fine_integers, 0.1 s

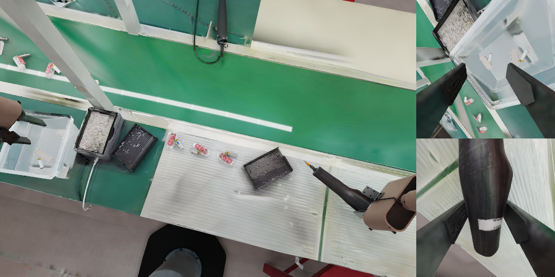R 412 -521 68, -1 -1 -100, 86 -51 0, 51. L 395 457 151, 20 -22 -95, -81 51 -29, 62. Camera 267 -85 881, 29 7 -96, 23 -97 0
41211,-52075,6786,27288,15537,-152,5097,39497,45734,15090,-14574,26627,-4583,6171

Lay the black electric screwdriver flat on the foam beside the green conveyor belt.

40882,-54172,6687,27525,15033,-39,2817,39413,45756,14810,-14617,26671,-4541,6180
